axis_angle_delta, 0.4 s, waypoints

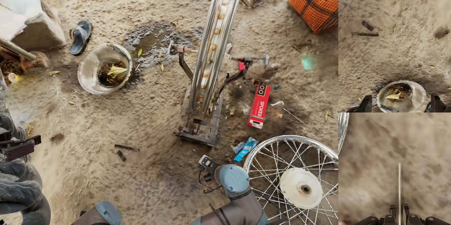R 337 -242 13, -1 0 -100, -48 87 0, 13. L 366 367 421, 47 3 -88, -2 100 2, 87. Camera 364 -80 845, 28 11 -95, 15 -99 -8

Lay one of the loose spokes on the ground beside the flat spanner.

right position: 0.0 0.0 -0.4; rotation: 0.01 0.06 -1.00 0.1; gripper: 1.4
